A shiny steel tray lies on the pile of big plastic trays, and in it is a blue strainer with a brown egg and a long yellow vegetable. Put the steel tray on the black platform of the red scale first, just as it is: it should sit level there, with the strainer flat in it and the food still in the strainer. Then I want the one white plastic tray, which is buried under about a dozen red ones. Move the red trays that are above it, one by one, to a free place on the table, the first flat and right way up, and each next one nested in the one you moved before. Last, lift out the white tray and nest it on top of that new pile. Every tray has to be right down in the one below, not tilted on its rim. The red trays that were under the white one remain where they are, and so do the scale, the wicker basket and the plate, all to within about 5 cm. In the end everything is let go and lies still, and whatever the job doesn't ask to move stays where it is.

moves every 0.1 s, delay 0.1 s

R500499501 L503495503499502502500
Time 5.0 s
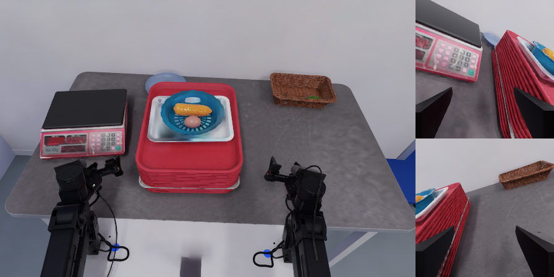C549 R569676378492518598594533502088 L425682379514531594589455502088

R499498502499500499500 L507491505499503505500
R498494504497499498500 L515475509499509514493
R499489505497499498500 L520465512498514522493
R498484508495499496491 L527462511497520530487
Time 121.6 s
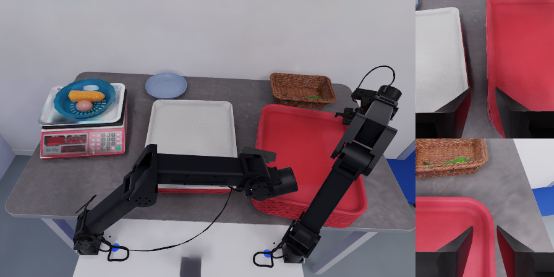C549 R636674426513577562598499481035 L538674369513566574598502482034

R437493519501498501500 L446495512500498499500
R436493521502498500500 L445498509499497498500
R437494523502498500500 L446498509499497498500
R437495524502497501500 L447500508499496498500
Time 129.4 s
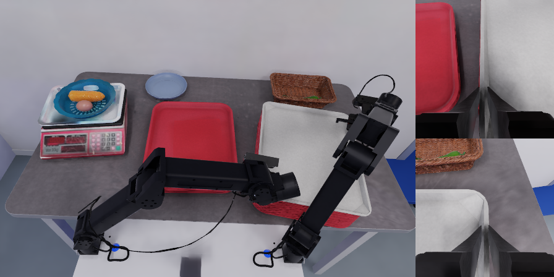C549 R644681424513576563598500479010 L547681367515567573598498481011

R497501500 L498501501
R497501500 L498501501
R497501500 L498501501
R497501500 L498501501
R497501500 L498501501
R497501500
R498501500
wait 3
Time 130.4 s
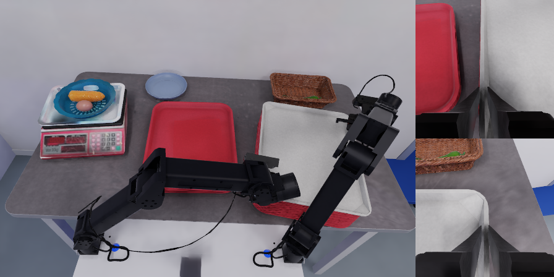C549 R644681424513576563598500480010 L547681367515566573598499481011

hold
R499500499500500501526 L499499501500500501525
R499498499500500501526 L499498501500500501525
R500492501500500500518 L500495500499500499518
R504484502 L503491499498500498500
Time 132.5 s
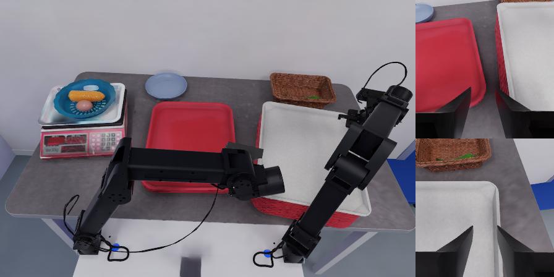C549 R635665411512577562598501480034 L531664362513565575598502481034

R501497501 L501499498
hold
hold
hold
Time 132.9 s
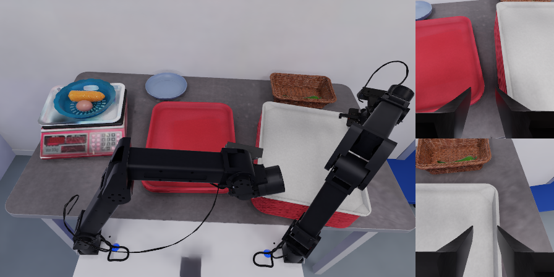C549 R635664411512577563598501480034 L531664362514566574598501481034

hold
hold
hold
hold
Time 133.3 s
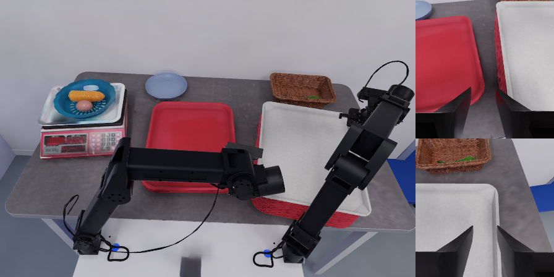C549 R635664411512577563598501480034 L531664362514566574598501481034

hold
hold
hold
hold
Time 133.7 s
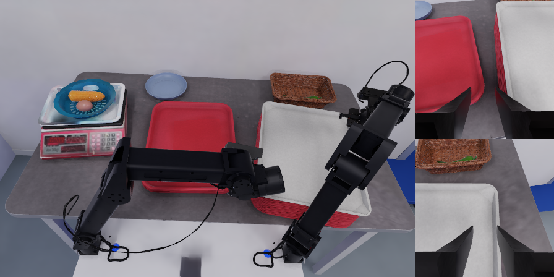C549 R635664411512577563598501480034 L531664362514566574598501481034

hold
hold
hold
hold
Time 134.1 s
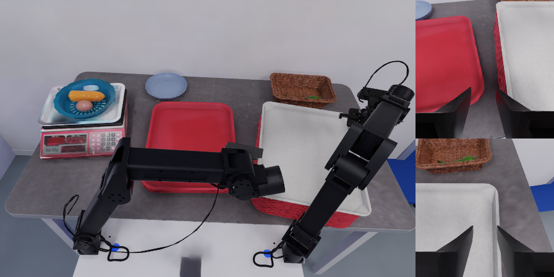C549 R635664411512577563598501480034 L531664362514566574598501481034

done
